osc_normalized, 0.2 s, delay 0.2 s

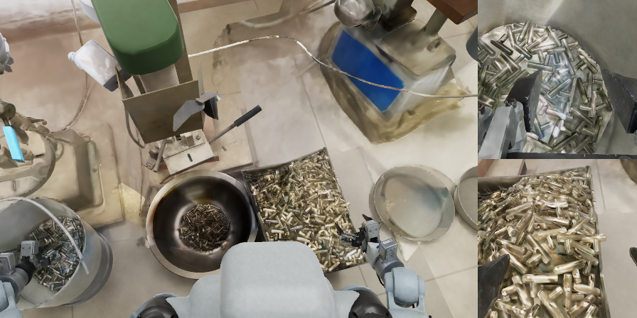R 303 -335 380, 79 21 -58, 25 -97 -1, 101. L 253 682 334, 62 -5 -78, 0 -100 6, 52. Camera 0 46 1542, 42 -1 -91, -3 -100 0

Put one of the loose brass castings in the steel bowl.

[0.000, 0.000, 0.000, 0.000, 0.000, 0.000, -1.00, 0.064, 0.043, -0.141, -0.005, 0.108, 0.096, -0.01]
